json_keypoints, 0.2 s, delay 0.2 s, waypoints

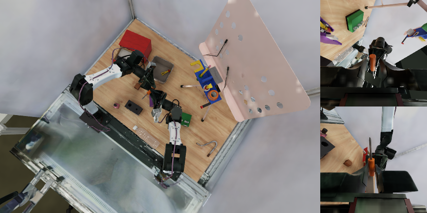R 317 59 233, -20 97 10, 49 2 87, 18. L 349 69 220, 6 -96 -28, 45 -23 86, 42. Camera 170 -107 1087, 13 8 -99, 60 -80 1
{"right": {"points": [341.7, -58.2, 221.4, 308.1, 58.5, 216.5, 326.6, 59.0, 249.4]}, "left": {"points": [341.3, 183.7, 254.1, 362.7, 61.9, 246.6, 334.6, 75.9, 193.3]}}

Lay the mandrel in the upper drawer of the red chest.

{"right": {"points": [341.6, -58.7, 222.4, 313.0, 58.2, 224.9, 323.0, 58.6, 242.2]}, "left": {"points": [340.4, 183.6, 254.2, 366.3, 62.7, 244.1, 338.0, 77.2, 190.5]}}
